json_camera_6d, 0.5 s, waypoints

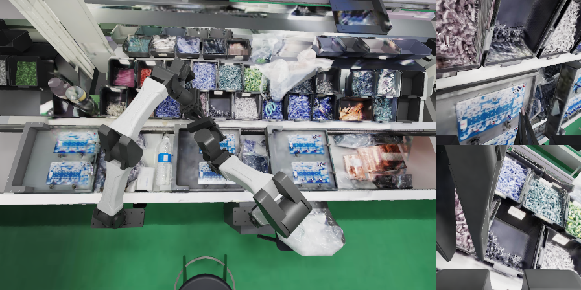R -3 -76 823, 1 -76 66, 89 -29 -34, 3. L -66 -103 778, 54 33 77, 84 -27 -48, 24. Camera 956, 6 -31 -95
{"right": {"position": [-0.003, -0.076, 0.823], "rotation": [-0.450, -0.588, -0.672, 0.893, -0.290, -0.344], "gripper": 0.003}, "left": {"position": [-0.066, -0.103, 0.778], "rotation": [-0.051, -0.907, 0.418, 0.837, -0.267, -0.478], "gripper": 0.024}}

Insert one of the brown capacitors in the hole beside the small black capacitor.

{"right": {"position": [0.026, -0.058, 0.844], "rotation": [-0.105, -0.835, -0.541, 0.993, -0.117, -0.013], "gripper": 0.000}, "left": {"position": [-0.059, -0.120, 0.766], "rotation": [0.086, -0.962, 0.260, 0.770, -0.101, -0.630], "gripper": 0.024}}
